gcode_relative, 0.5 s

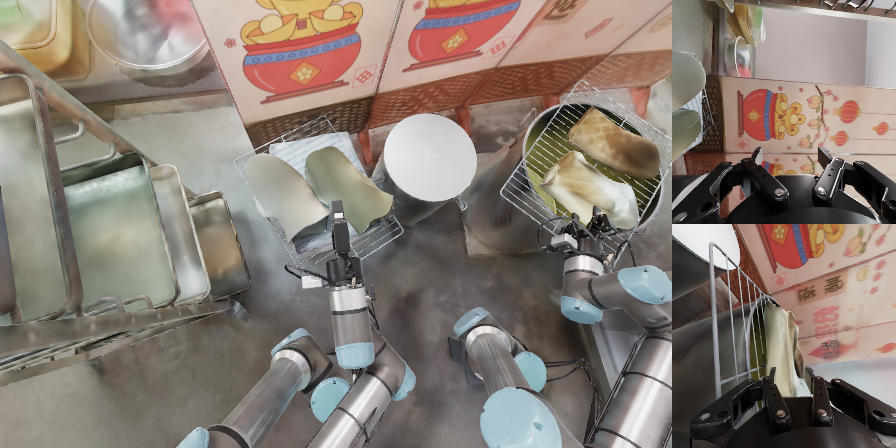R 421 -483 525, 79 -55 -28, 10 -33 94, 50. L 466 233 689, 100 2 6, -6 4 100, 88. Camera 293 288 1302, 21 -8 -97, -11 -99 6

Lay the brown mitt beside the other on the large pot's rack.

T1 G91 G1 X-8.3 Y6.2 Z23.1 A0.0 B0.0 C0.0 S73.0
